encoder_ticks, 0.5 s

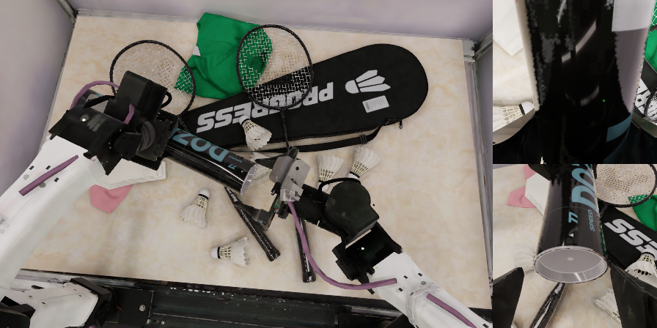R joints 38 81 35 36 -31 -6, 269 10 183, 34 93 -16, 94 -35 0, 87. L joints -19 92 77 -55 -17 -91, 352 201 150, 38 17 -91, 90 -30 32, 62. Camera 149 3 776, 25 3 -97, 10 -99 -1
2482,2974,2449,2457,1697,1975,87,1828,3098,2921,1423,1857,1018,62

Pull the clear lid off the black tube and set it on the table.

2482,2974,2449,2457,1703,1975,23,1828,3098,2921,1423,1858,1023,20
